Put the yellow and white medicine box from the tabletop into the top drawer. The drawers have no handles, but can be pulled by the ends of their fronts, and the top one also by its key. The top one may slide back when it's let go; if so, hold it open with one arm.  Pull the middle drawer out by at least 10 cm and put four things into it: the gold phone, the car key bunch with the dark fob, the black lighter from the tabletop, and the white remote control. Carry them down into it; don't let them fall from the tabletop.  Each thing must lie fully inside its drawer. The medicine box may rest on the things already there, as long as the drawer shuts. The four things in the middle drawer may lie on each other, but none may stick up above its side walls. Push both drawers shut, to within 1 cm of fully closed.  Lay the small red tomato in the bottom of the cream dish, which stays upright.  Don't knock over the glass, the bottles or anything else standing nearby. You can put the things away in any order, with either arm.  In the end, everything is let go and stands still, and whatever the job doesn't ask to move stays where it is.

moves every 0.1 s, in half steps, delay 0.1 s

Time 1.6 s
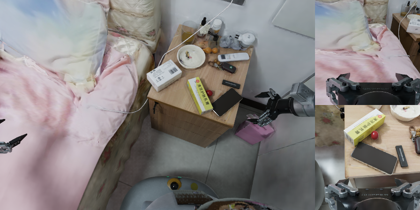C568 R595687315460588526543493590104e608544252 L384670300542560568586498449104e399639173

R511496431490490500500e488490490
R505498470e495496495
R499498494
hold
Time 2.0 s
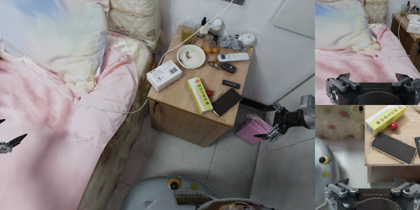C568 R598686303458589518537499593104e606541250 L384670300542560568586498449104e399639173

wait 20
R496528501500500500493
R491556502500500500493
R487572502498500502483
R489574504498500502486e543550544
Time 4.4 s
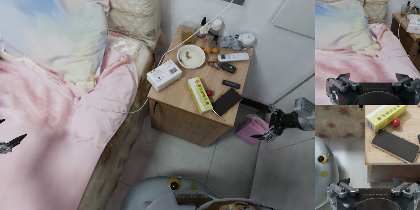C568 R597693303458589517537499593097e608545255 L384670300542560568586498449104e399639173

R489574506500500502491e545552541
R493546505
R493546503500500500488
R494560509502500498488
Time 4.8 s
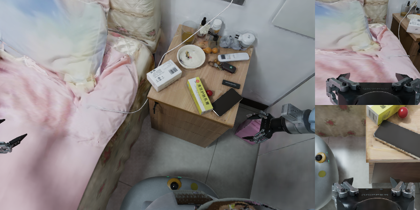C568 R595705304458589517537500593085e614554263 L384670300542560568586498449104e399639173

R489576502500500500491
R494548501
R493546503500502500488e523540520
R492560511500502500488e523552529
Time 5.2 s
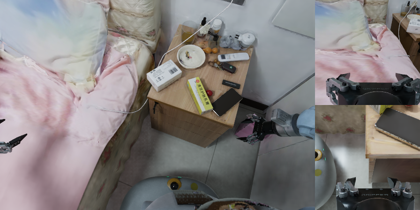C568 R593716304458589517536499593073e616562270 L384670300542560568586498449104e399639173

R489576504498502502491
R495548505
R495546503500500500488
R494552509502500498488
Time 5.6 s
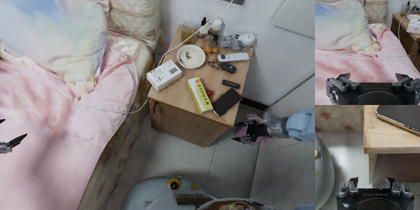C568 R591728305458589517537500593062e619572276 L384670300542560568586498449104e399639173

R493558503500500500491
R495548503
R499530506
R499522506502502500493
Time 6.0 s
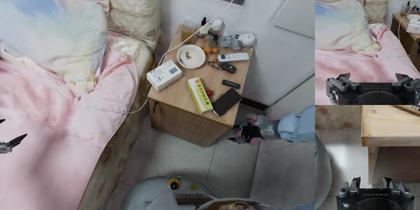C568 R590737306458589516536500593052e620580281 L384670300542560568586498449104e399639173

R499522506502502500493
R498522502500500500494
R497518504
R499516506
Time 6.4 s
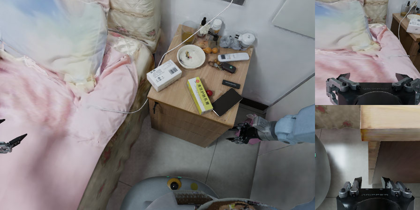C568 R589741306457589517537500593046e620584283 L384670300542560568586498449104e399639173

R499516504
R499516504
R499514504
R499508504e509508498
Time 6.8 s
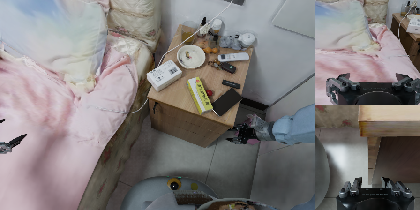C568 R589744306457589517537500593045e620587284 L384670300542560568586498449104e399639173

R499504504e509504496
R501502504
R504500503
R504500503
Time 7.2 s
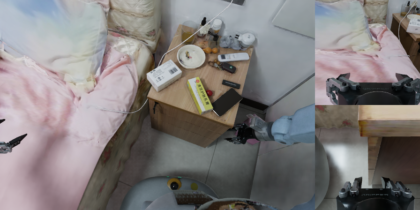C568 R589745307457589517536500593045e621588284 L384670300542560568586498449104e399639173

R504502501
hold
R504500503
R504500503
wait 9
R491516502
R487528504
R484530501
R490518500
R489514502
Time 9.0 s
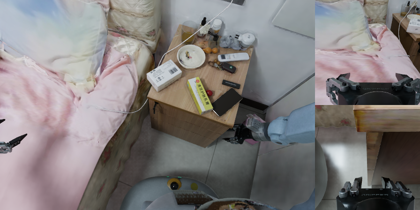C568 R587749307458589517537500593045e621592285 L384670300542560568586498449104e399639173

R489514502
R487514502
R490512500
R490512500
